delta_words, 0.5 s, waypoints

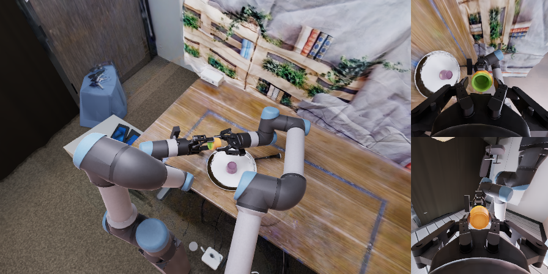R 54 1010 638, -92 -26 -29, 27 10 -96, 46. L 15 997 628, 92 26 28, 28 -96 -3, 66. Camera 1262, 0 83 55, 100 0 0

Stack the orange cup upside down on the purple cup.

R up 1 tipaway 0 close 40 L left 6 up 1 near 1 tipaway 0 close 1
